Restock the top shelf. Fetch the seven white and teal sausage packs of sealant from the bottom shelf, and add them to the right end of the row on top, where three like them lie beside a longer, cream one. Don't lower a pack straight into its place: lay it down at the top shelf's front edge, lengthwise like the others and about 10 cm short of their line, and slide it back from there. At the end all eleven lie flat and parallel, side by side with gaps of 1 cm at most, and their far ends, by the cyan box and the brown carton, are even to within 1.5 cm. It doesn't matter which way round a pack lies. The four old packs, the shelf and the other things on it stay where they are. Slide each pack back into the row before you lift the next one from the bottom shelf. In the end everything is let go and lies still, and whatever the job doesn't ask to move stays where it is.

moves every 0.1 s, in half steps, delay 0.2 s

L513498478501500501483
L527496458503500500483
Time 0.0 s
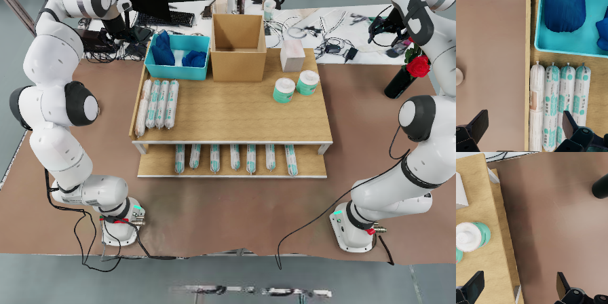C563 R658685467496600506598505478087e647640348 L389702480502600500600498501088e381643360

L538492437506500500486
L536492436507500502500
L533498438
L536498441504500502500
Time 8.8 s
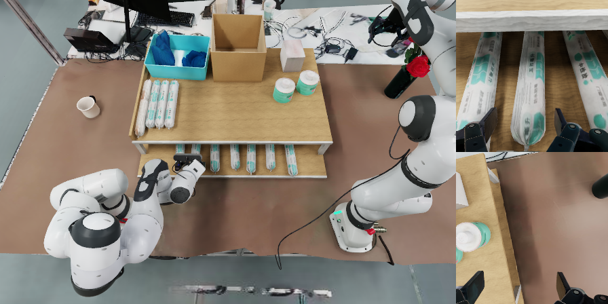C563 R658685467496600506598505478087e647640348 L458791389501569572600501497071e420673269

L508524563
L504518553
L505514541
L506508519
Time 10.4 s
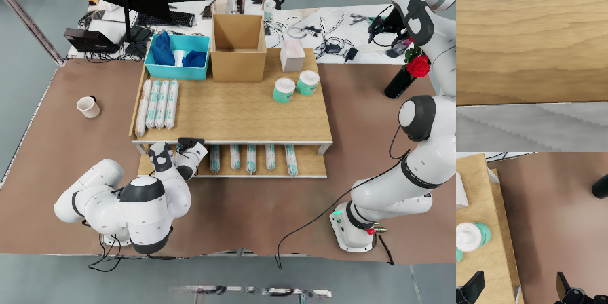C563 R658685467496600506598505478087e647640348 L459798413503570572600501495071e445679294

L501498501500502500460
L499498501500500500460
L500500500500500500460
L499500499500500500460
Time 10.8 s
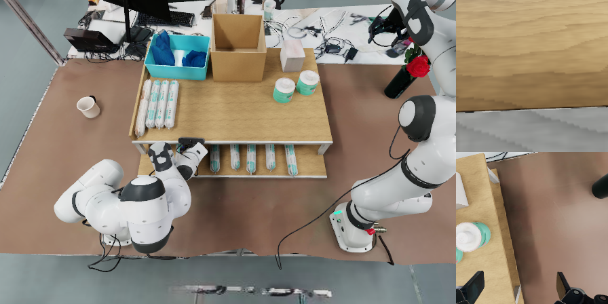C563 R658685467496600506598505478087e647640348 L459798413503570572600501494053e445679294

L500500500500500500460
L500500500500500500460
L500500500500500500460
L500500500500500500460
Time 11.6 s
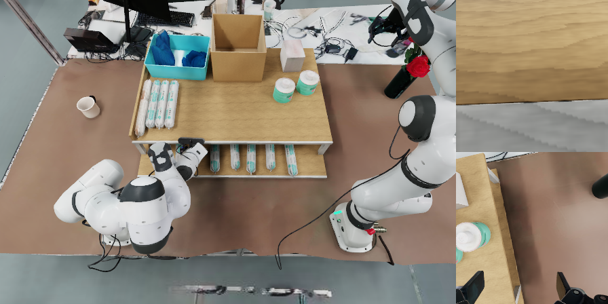C563 R658685467496600506598505478087e647640348 L459798411503570572600501494042e444678292

L495470435
L495474437
L497478433501496499490
L498478432
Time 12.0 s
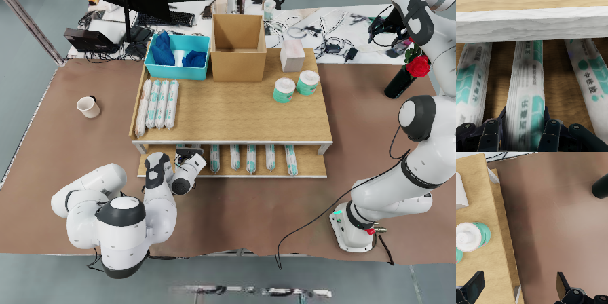C563 R658685467496600506598505478087e647640348 L458795396503570572600501494042e431675277

L498478429
L498478435501496499490
L497480436
L502480434
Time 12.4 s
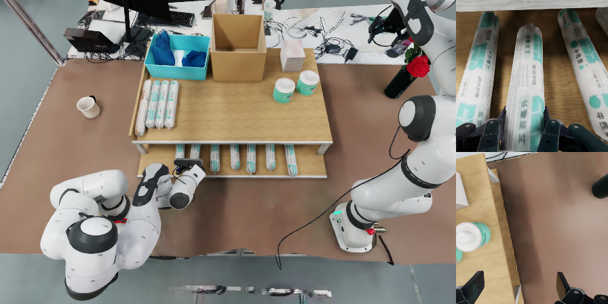C563 R658685467496600506598505478087e647640348 L458792381502570571600501496041e413673264

L501480432503498497490
L497478436e393520464
L498472438501496499490e393520473
L501466438
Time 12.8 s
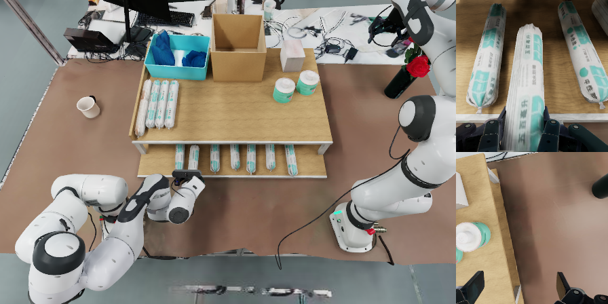C563 R658685467496600506598505478087e647640348 L457790367500570572600501498041e393673257

L497436446500494500490
L493412453500492500490
L489396475503490500490
L489400488503492500490
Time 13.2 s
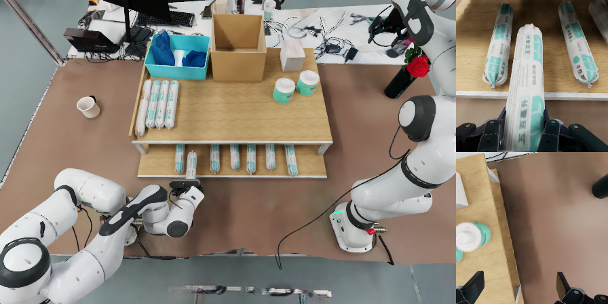C563 R658685467496600506598505478087e647640348 L457781354498570571600501502041e373676254

L491402508501490499490
L494404508500492500490
L495414515
L495424521
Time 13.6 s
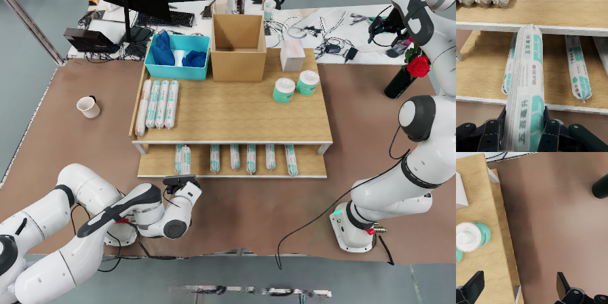C563 R658685467496600506598505478087e647640348 L454762352493570571600501509041e357678256

L495458518
L498482507e498512494
Le500510494
L504494499
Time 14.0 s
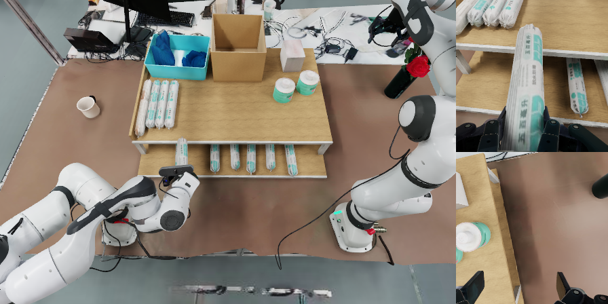C563 R658685467496600506598505478087e647640348 L453751356492570571600501510041e353680256

L503494500
L503496500
L501496501
L501496501
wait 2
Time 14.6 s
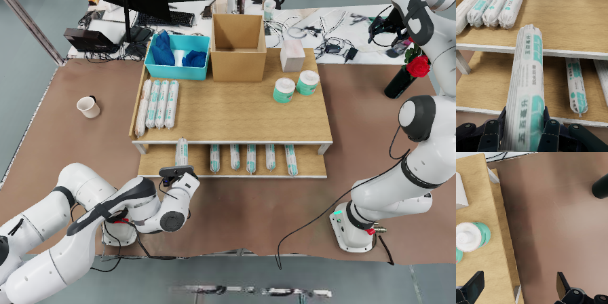C563 R658685467496600506598505478087e647640348 L453751355492569572600501509041e353681255

hold
L499500525
L497500551
L496502573500504500490
L497504575
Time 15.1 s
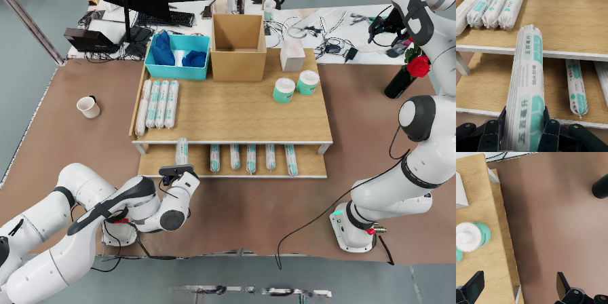C563 R658685467496600506598505478087e647640348 L453750358492569572600501510041e354681255

L499504568499506499490
L497502569
L499502574499506499490
L497504572
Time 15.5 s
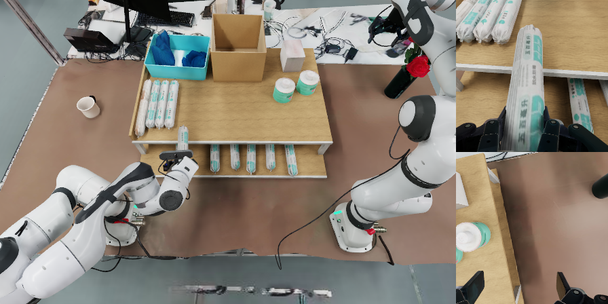C563 R658685467496600506598505478087e647640348 L452750373494569572600501507041e365677254

L499504574500506497490e577468514
L499504571
L499502571501504499490
L499508568500504500490
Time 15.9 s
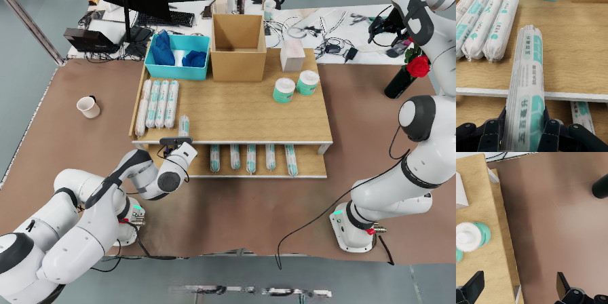C563 R658685467496600506598505478087e647640348 L451751388497569572600501504041e379670257

L502506571
L500508572499504499490
L499512571
L499518568
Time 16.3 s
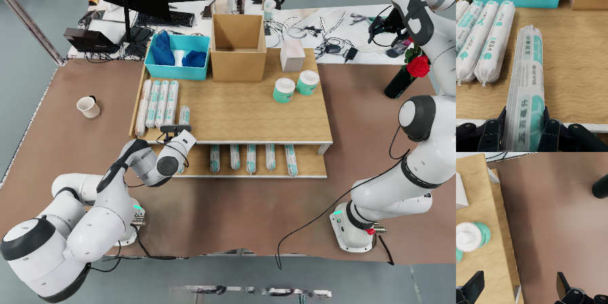C563 R658685467496600506598505478087e647640348 L450751402498569572600501502041e395663265

L498520564501502499490
L501512540
L503512530
L503512524
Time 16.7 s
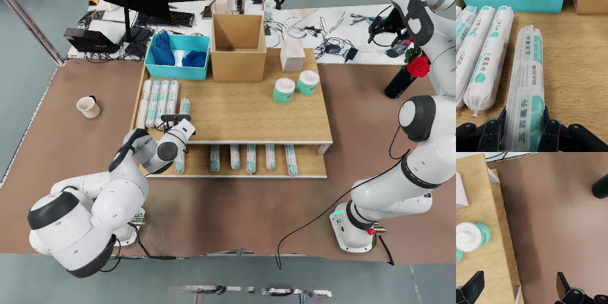C563 R658685467496600506598505478087e647640348 L448754416498569572600502501041e410657278

L501514531
L501514528497502497490
L503514516
L504514510
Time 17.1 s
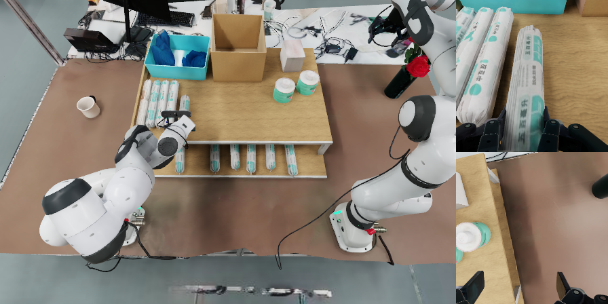C563 R658685467496600506598505478087e647640348 L447757422498569572600502500041e416655285

L502510509499500499490
L505512506
L505514503495500497490
L503516503495500497490
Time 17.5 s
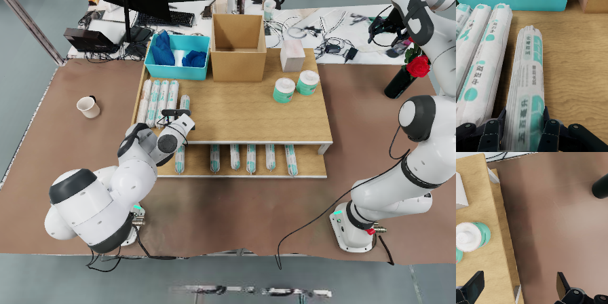C563 R658685467496600506598505478087e647640348 L447759424499570571600502500041e419653291

L503512503
L503508500
L504504496
L504502496
